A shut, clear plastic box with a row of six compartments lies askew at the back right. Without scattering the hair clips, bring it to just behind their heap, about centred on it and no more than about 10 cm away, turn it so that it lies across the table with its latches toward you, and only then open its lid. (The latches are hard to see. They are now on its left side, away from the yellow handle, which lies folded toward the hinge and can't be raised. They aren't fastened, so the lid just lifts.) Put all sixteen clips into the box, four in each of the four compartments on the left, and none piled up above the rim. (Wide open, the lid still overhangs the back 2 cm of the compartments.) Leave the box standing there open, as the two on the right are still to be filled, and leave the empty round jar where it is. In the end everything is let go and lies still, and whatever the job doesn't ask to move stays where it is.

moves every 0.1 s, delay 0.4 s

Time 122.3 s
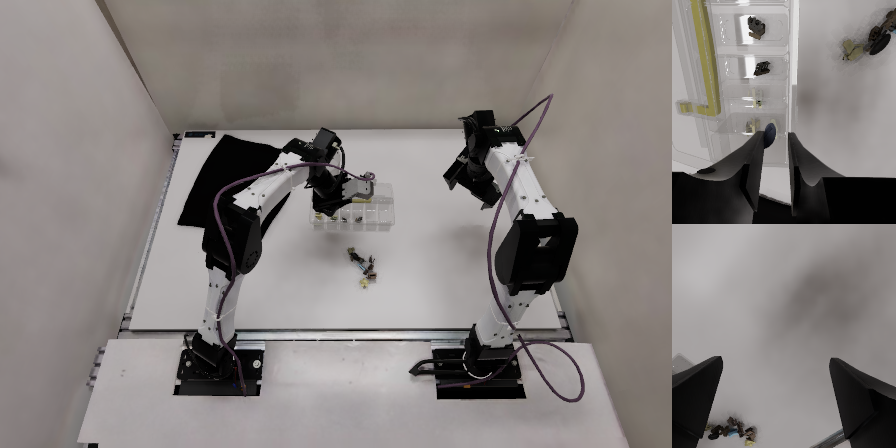C558 R586697396530591529571499430086 L497713396545589505497507400020

L505506505501498495500
L504507503500498495500
L504504503500498495500
L505502504500498495500
L505502503500498495500
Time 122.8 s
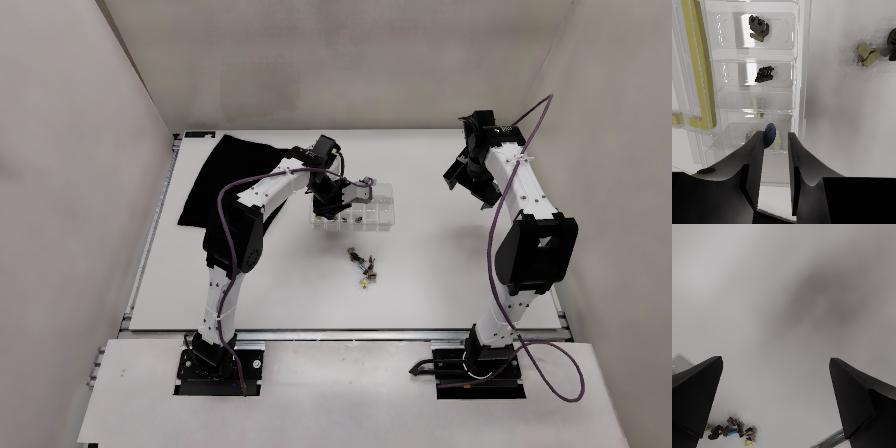C558 R586697396530591529571499430086 L497720397545589506497508400020

L505503502499498496500
L505504501499499496500
L505501502499499496500
L503499502499499496500
L503496502499498496500
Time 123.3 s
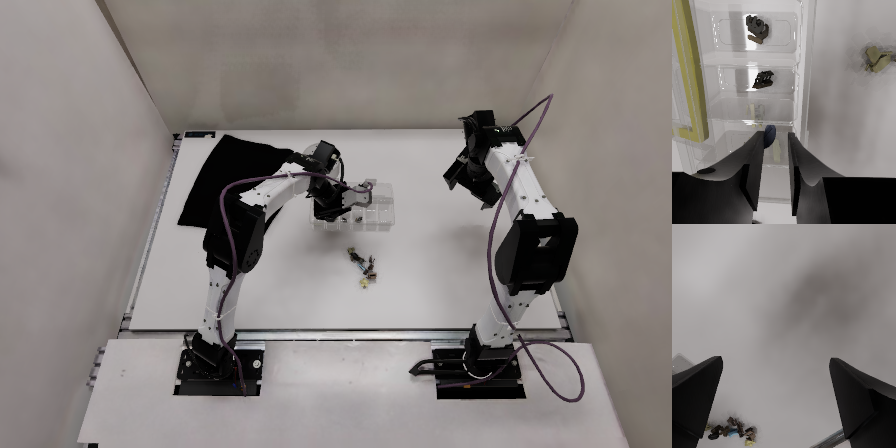C558 R586697396530591529571499430086 L498724397546589507498509400020

L502496501499498496500
L502496500499499497500
L502495500499499497500
L502494500498499497500
L501494500498499497500
